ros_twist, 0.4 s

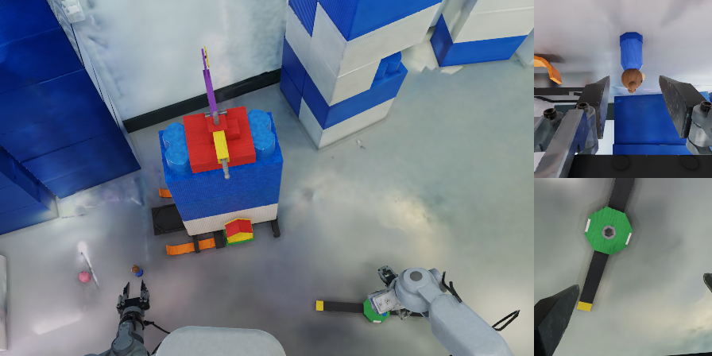R 299 -406 211, 15 -5 -99, 90 42 12, 100. L 319 349 69, 77 19 -62, -24 97 0, 41. Camera 52 -42 1570, 40 0 -92, 4 -100 2

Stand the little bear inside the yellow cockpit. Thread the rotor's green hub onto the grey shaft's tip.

right_twist: {linear: {x: -0.032, y: -0.004, z: -0.136}, angular: {x: -0.33, y: -0.13, z: 0.34}}
right_gripper: {position: 0.101}
left_twist: {linear: {x: 0.000, y: 0.000, z: 0.000}, angular: {x: 0.00, y: 0.00, z: 0.00}}
left_gripper: {position: 0.042}
